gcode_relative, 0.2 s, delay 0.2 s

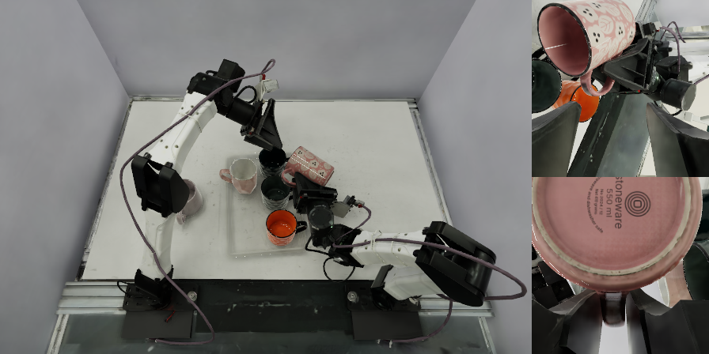R 282 -76 186, 99 9 -11, -13 17 -98, 16. L 339 -6 277, -16 -86 -49, -47 -36 80, 60. Camera -175 8 962, 51 1 -86, 0 -100 -1

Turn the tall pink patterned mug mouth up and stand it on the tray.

T1 G91 G1 X-7.7 Y6.6 Z6.1 A2.8 B-1.2 C0.5 S0.0
T2 G91 G1 X0.1 Y-1.4 Z6.2 A-0.6 B1.7 C0.8 S61.3
